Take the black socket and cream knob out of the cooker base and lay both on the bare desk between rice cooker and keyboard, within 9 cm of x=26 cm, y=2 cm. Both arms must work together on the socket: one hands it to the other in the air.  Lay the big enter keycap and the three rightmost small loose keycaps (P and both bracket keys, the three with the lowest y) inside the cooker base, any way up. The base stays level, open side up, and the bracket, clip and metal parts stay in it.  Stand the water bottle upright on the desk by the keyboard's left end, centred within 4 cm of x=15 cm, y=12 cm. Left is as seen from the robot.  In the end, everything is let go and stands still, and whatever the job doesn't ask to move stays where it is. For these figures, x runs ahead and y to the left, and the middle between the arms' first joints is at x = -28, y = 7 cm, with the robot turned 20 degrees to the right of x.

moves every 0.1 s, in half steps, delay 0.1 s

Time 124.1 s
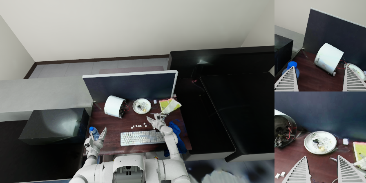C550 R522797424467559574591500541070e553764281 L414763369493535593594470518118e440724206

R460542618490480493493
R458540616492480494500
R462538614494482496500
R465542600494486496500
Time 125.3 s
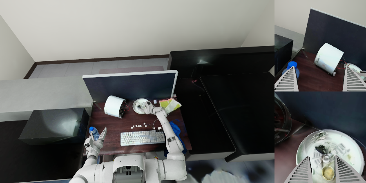C550 R505821460456569557580501560062e548752327 L414763369493535593594470518118e440724206

R496498502
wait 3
R494502508500500500495
R489504515500502500495
R481514527500504500491
R474524535502504500493
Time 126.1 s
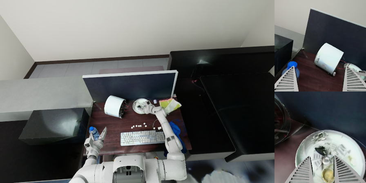C550 R503823462457569558581501559054e545750329 L414763369493535593594470518118e440724206

R472530537502504500500
R474534535
R481528527
R487518521
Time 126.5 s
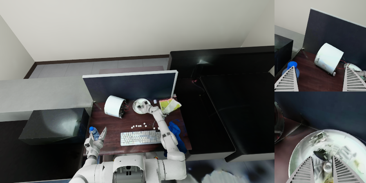C550 R499830468458569559582501557049e539746334 L414763369493535593594470518118e440724206

R493508514
R495502510
R498500506500500500495
R498498504500500500495
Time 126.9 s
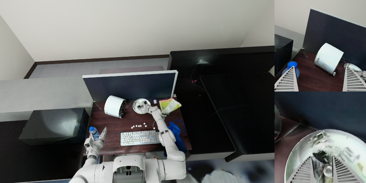C550 R498832470458569559582501557047e535743338 L414763369493535593594470518118e440724206

R498498502500500500491
R500500500500500500491
R500500500500500498491
R500498502500500498491
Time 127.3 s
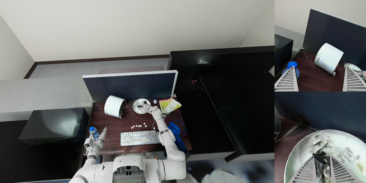C550 R498831470458569559582501557033e535742339 L414763369493535593594470518118e440724206

R500500500500500500491
R500500500500500500491
R500500500500500500491
R502500500500500500491
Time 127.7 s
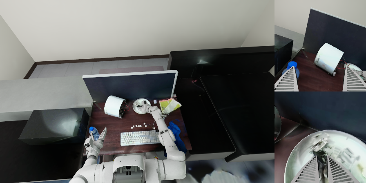C550 R498831470458569559582501557017e535742339 L414763369493535593594470518118e440724206

R502502500500500500492
R500502500500500500494
R500500500500500500495
R500498502500500500495
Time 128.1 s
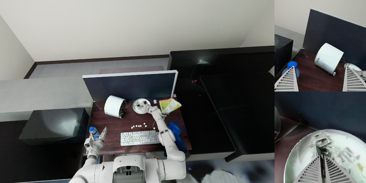C550 R498832470458569559582501557006e535742339 L414763369493535593594470518118e440724206

R500498502500500500495
R500498500500500500495
R498498500500500500495
R500500498500500500506
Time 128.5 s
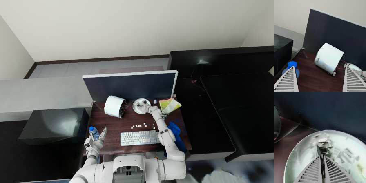C550 R498831470458569559582501557006e535742339 L414763369493535593594470518118e440724206

R502504498
R502504498
R502502498
hold
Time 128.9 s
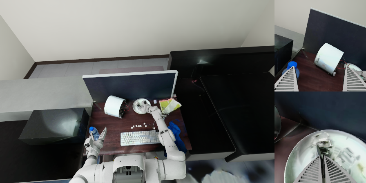C550 R498832470458569559582501558006e535742339 L414763369493535593594470518118e440724206

hold
R504506496
R504506496
R504504498
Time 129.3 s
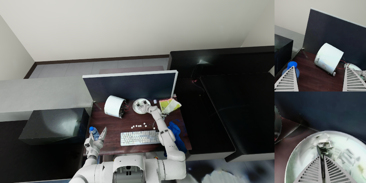C550 R497831470458569559582501558006e535743338 L414763369493535593594470518118e440724206

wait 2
R504494498 L506506504500506502494
R504486498 L511510511498512504494
R509470488500496500500 L527522521496524508488e413536516
R515456477500492500500 L540528532495536512492e382548528
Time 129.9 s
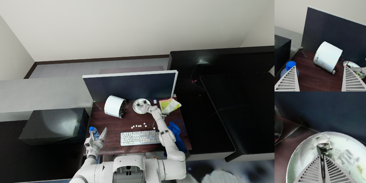C550 R497828469457569558581501559006e538744336 L416765371499536593596473511108e432728209

R520448453500482498500 L552538543493548518488
R519446435498472498500 L558540549493552518492
R502458414498460496500 L557540553493554518488
R487468403500452496500 L555542551493554520492
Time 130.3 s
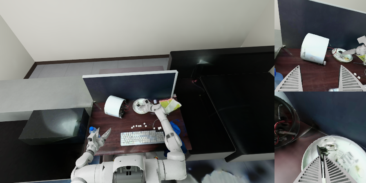C550 R497817457446569548568501574006e549748331 L427774379526543586596484479092e407737221

R467478396500450496500 L553542551493554520488
R453482397500450496500 L551542551493554522492
R441482395500448498500 L549542553493556522488
R441478399502448498500 L543542552495554522493
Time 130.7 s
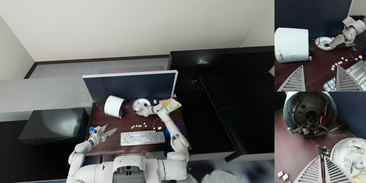C550 R487813434434571525537502593005e558749329 L439784387551553568583492444075e383740246

R441474401502448498500 L539538556495552522488
R439474401502446498500 L539536558495552522492
R444474415502452498500 L533532564497552524488
R452476427502460500500e511474527 L529526568499552522493
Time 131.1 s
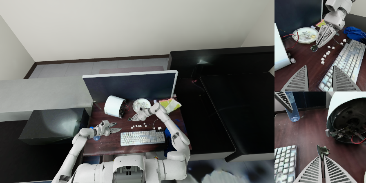C550 R475810413430572500501502600005e561746331 L452796393565564540556495417059e370733278

R463482450502472500500e517474525 L520514569501546520500
R483482477504482500500 L516504573503538516500
R490484495502492500500 L513496559503526510500
R494492498 L512490545504518506500
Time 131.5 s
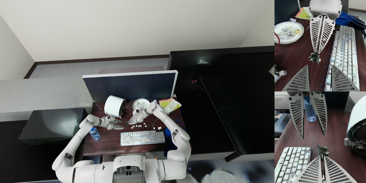C550 R470808406431572490486501599005e562743334 L457802401566572520531498405055e370727303

R496494500e516488509 L507492522502508502500e504480536
R496496498e516488507 L503490512e497484514
R504492508 L496494508
R498492504
